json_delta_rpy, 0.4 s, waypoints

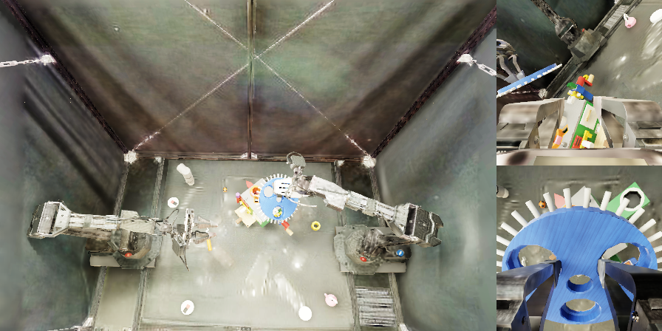R 159 -119 264, 25 36 -90, 9 -93 -35, 37. L 18 123 234, 1 -96 -27, -64 20 -74, 30. Camera -223 0 1250, 44 0 -90, 2 -100 1

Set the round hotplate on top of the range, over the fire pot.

{"right": {"position": {"x": 41.2, "y": 34.1, "z": -66.2}, "rotation": {"roll": -16.6, "pitch": 19.8, "yaw": -19.1}, "grip": 0.00}, "left": {"position": {"x": -10.5, "y": 69.1, "z": 28.0}, "rotation": {"roll": 25.4, "pitch": 19.3, "yaw": 18.4}, "grip": 0.52}}
